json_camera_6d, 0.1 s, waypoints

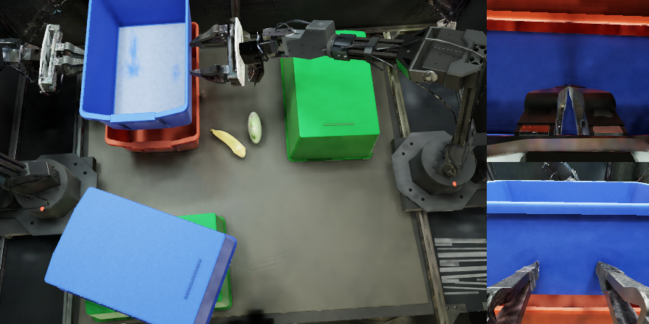R -109 -232 959, -96 12 26, -4 -95 30, 64. L -331 -225 963, 97 4 24, -5 -94 34, 0. Camera 1061, -1 -31 -95
{"right": {"position": [-0.109, -0.232, 0.959], "rotation": [-0.282, -0.277, -0.919, -0.043, -0.953, 0.300], "gripper": 0.064}, "left": {"position": [-0.331, -0.225, 0.963], "rotation": [-0.240, 0.344, 0.908, -0.051, -0.938, 0.342], "gripper": 0.000}}

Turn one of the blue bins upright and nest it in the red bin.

{"right": {"position": [-0.119, -0.205, 0.974], "rotation": [-0.260, -0.265, -0.929, -0.078, -0.953, 0.294], "gripper": 0.063}, "left": {"position": [-0.316, -0.208, 0.989], "rotation": [-0.204, 0.347, 0.915, -0.004, -0.935, 0.354], "gripper": 0.000}}
